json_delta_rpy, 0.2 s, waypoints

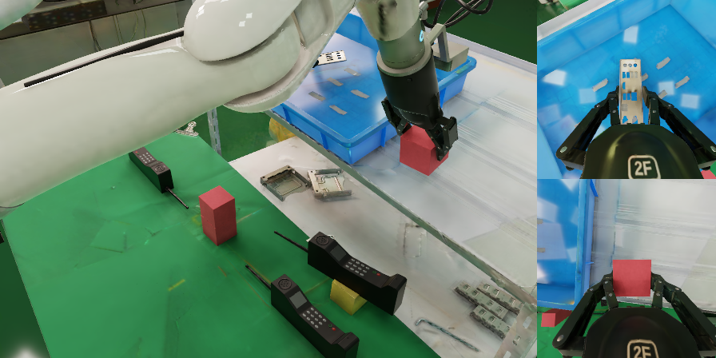R 626 -350 352, 51 -1 -86, 4 -100 4, 60. L 733 42 351, 63 -41 -67, -61 -79 -9, 45. Camera 2 -675 817, 49 59 -64, 77 -64 -1

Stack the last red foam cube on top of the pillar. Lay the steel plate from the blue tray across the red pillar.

{"right": {"position": {"x": -0.4, "y": -0.1, "z": -1.7}, "rotation": {"roll": -0.2, "pitch": 0.2, "yaw": 0.1}, "grip": 0.50}, "left": {"position": {"x": -1.1, "y": -3.0, "z": 1.1}, "rotation": {"roll": -0.2, "pitch": -0.1, "yaw": -0.3}, "grip": 0.36}}
